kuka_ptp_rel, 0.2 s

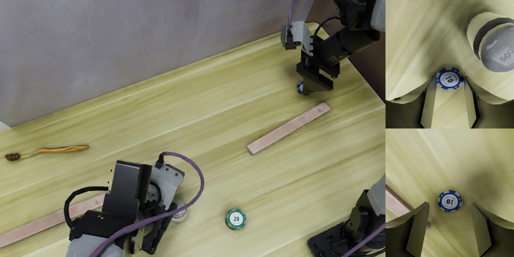R joints -23 111 76 -49 -29 -77, 356 -357 42, 27 40 -87, 82 -57 -1, 60. L joints -33 77 34 -28 7 18, 186 126 16, 20 -27 -94, -80 -60 1, 39. Camera 56 80 702, 40 -18 -90, -41 -91 0

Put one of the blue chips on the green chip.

R: GRIP(59.9)
L: PTP_REL {A1 0.06, A2 -1.40, A3 1.34, A4 -2.58, A5 0.15, A6 0.18}
L: GRIP(26.4)
